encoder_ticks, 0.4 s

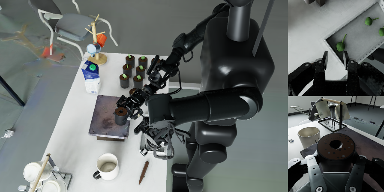R joints 37 -2 19 59 46 8 4, 437 59 132, 59 74 -31, 78 -62 0, 63. L joints -89 19 58 -100 51 10 1, 284 163 69, 20 -35 -92, -58 -80 18, 38. Camera 240 753 1057, 8 -67 -73, -99 -12 0
2473,2025,2259,2714,2568,2135,2092,63,1034,2264,2710,913,2623,2156,2065,38

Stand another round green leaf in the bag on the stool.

2473,2025,2259,2714,2568,2135,2092,53,1042,2173,2794,962,2901,2273,2072,38
